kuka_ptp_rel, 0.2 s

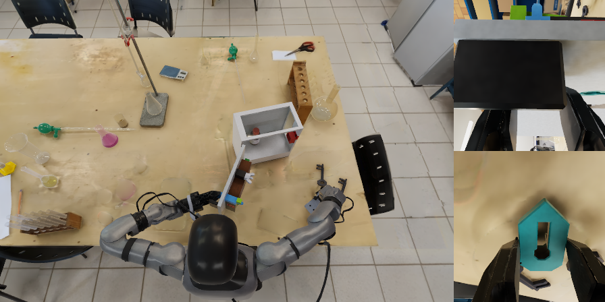R joints -76 -75 119 52 -14 -40 18, 258 -428 22, 18 -25 -95, 81 58 0, 37. L joints -76 93 -91 -38 20 -14 29, 219 16 211, 32 -95 1, 0 -1 -100, 32. Camera -12 -25 1024, 44 1 -90, 0 -100 -1

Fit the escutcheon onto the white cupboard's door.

R: GRIP(25.9)
L: PTP_REL {A1 0.34, A2 2.82, A3 -0.26, A4 0.71, A5 1.01, A6 -3.16, A7 1.68}
L: GRIP(30.9)
